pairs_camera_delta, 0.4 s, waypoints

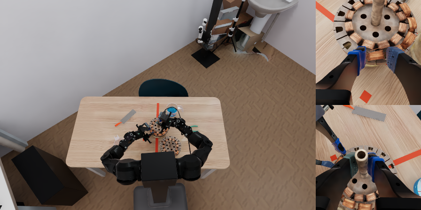R 2 114 1303, -72 -2 69, 43 -80 42, 13. L -51 183 1340, 66 -16 73, 61 68 -40, 30. Camera 1370, -2 -48 -88

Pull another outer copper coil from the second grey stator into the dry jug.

R: position x=+5 y=+6 z=+7 rotation rx=-0.8 ry=+1.7 rz=-0.3 grip=-13 | L: position x=-1 y=+6 z=+15 rotation rx=+0.1 ry=+0.1 rz=+0.4 grip=+1
